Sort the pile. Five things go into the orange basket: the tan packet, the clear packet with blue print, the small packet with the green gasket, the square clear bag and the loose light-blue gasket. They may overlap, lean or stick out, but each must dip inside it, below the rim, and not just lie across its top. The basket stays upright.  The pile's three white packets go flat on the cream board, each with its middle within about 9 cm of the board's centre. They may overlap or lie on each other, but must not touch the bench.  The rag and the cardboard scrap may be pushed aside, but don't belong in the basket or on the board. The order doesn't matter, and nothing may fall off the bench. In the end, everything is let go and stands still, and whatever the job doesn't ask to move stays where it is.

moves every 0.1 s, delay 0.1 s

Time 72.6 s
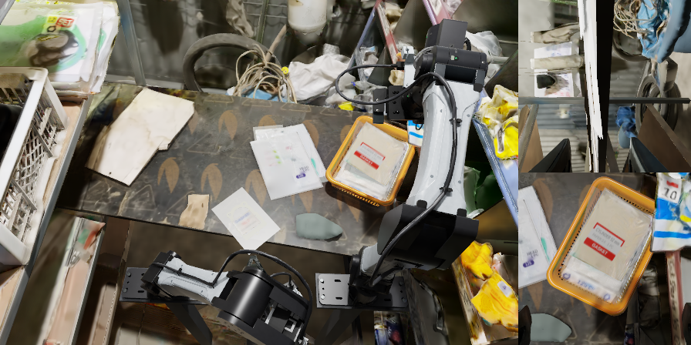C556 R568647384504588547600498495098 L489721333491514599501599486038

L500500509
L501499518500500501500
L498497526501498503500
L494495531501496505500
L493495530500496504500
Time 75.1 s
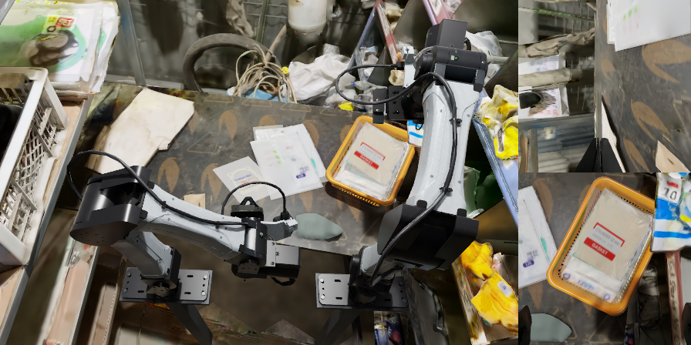C556 R568647384504588547600498495098 L487687358498534594501594466002

L497500501
L498499501
hold
hold
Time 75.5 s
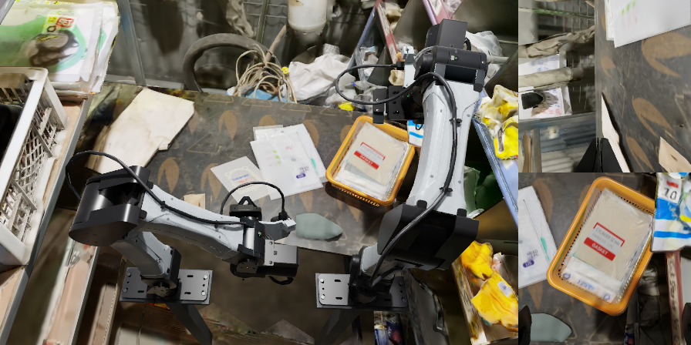C556 R568647384504588547600498495098 L486687358497534594499594466002

hold
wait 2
L513500506499510514499
L526500511497521529499
L533499514497526531499
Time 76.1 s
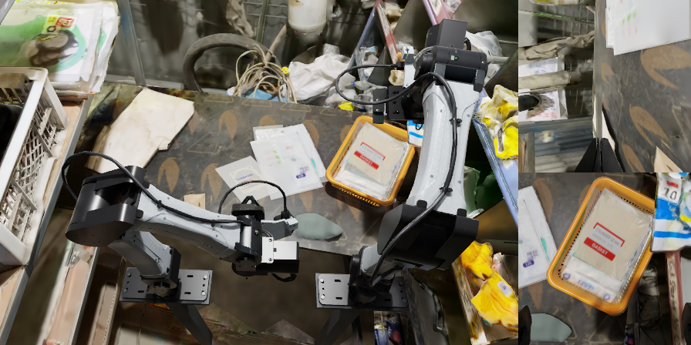C556 R568647384504588547600498495098 L490687360502534594502594466002

L535503513496528528499
L547506513495532522499
L557508513494536517499
L566506514494539513499
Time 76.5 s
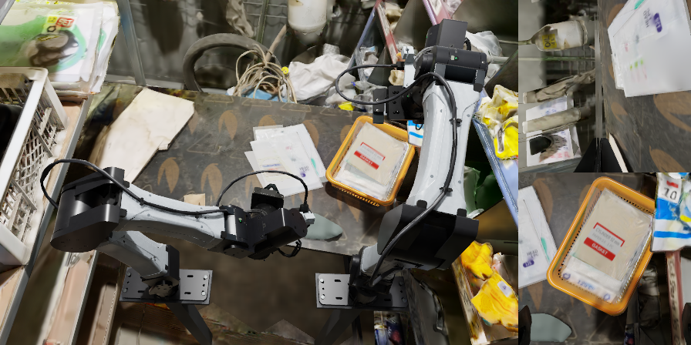C556 R568647384504588547600498495098 L503683366521535591489594466002

L572509514494540511499
L577505514494540507499
L582493515494540501499
L582487515495539499499
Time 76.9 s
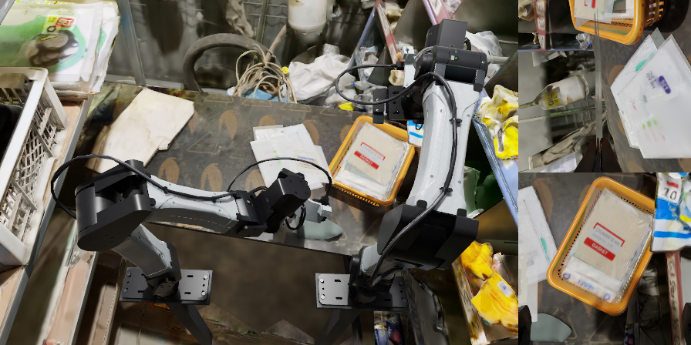C556 R568647384504588547600498495098 L521685375544542579473590467002

L582486514495539498499
L580487514496539498499
L579486515496539498499
L572493516497535499499
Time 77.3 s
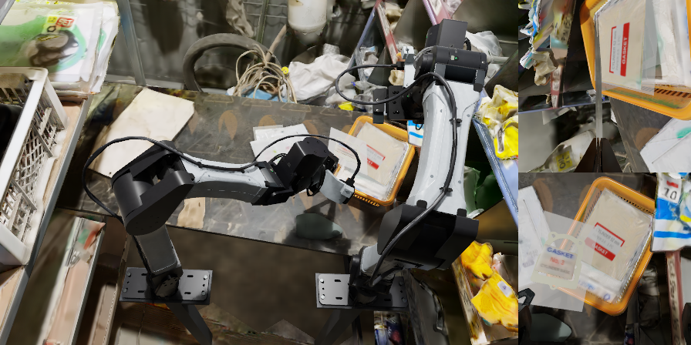C556 R568647384504588547600498495098 L543682385566545560464589472002

L567499517497531498499
L545517512498519499499
L525532508498509499499
L513534502498504500499
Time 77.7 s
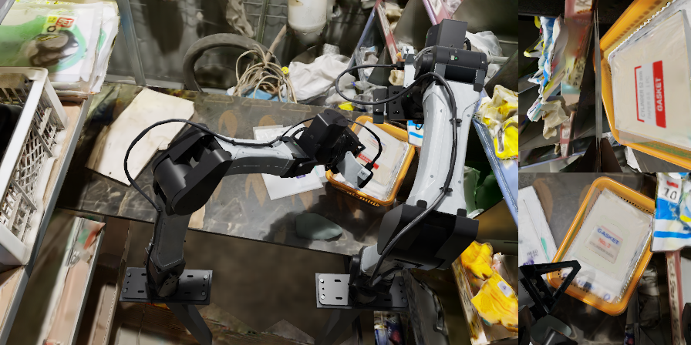C556 R568647384504588547600498495098 L559684393577546544459589478002

L507532500498502500499
L504526497497502501499
L503522496497503502499
L502528496494502507499
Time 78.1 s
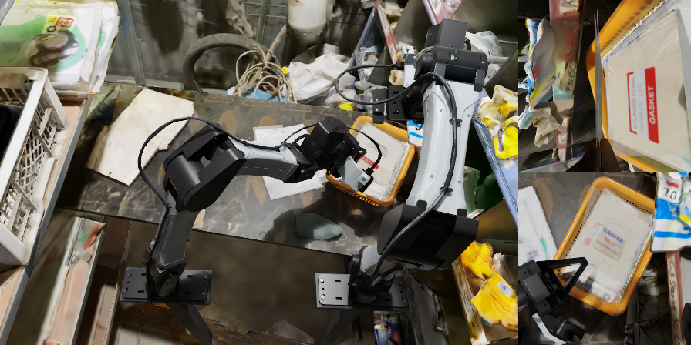C556 R568647384504588547600498495098 L560690394578544545461590480002

L501536496492502512499
L501542496490502515520
L501547496488502517521
L503541496491502513513
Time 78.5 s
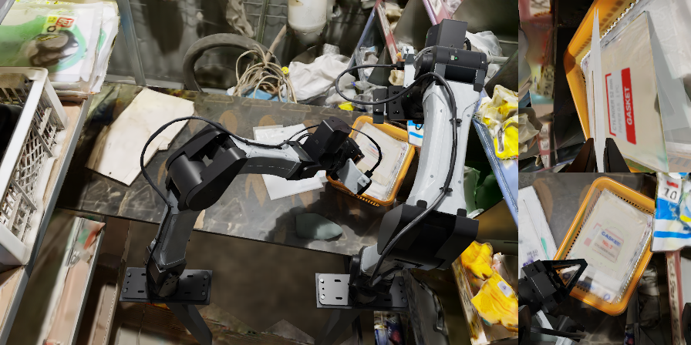C556 R568647384504588547600498495098 L558697393572557540450582473014

L508514500497502503500
L512495502
L512494502500502498500
L511494501500502498500
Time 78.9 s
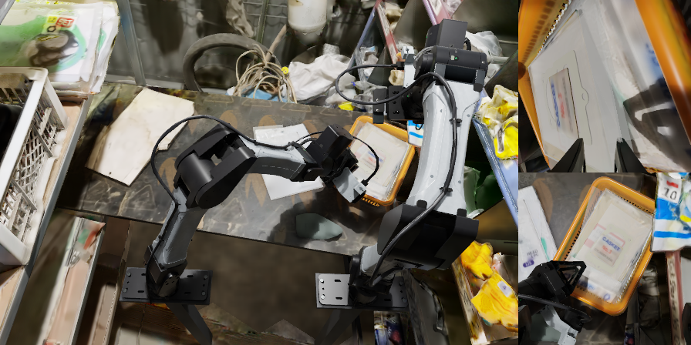C556 R568647384504588547600498495098 L557706392566565537443576469021

L511495501500502498500
L507501499
L505505497
L503505496
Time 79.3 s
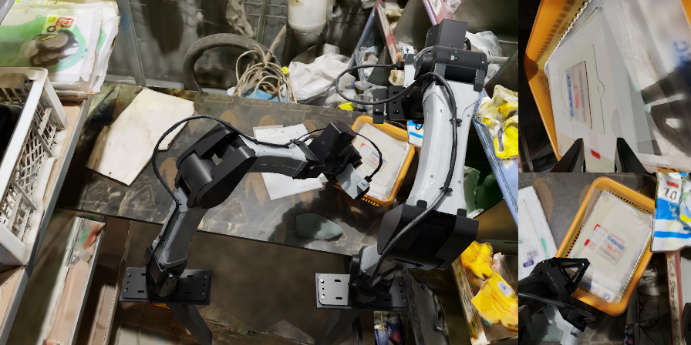C556 R568647384504588547600498495098 L559703393567564538444577470021

L503502497
L502499498
L501500498
hold
